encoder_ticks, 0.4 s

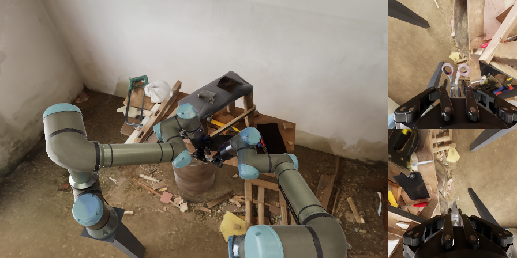R joints 101 -99 129 -130 -67 -70, 359 -87 164, 6 42 -90, -99 11 -2, 20. L joints 34 -79 109 -133 -108 50, 367 -46 168, -12 -35 -93, 96 -29 -1, 41. Camera -223 -98 1231, 57 11 -81, 19 -98 0
3195,927,3515,570,1291,1246,20,2439,1145,3285,532,823,2616,41

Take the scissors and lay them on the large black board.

3182,921,3522,575,1291,1232,0,2453,1113,3273,576,821,2621,41
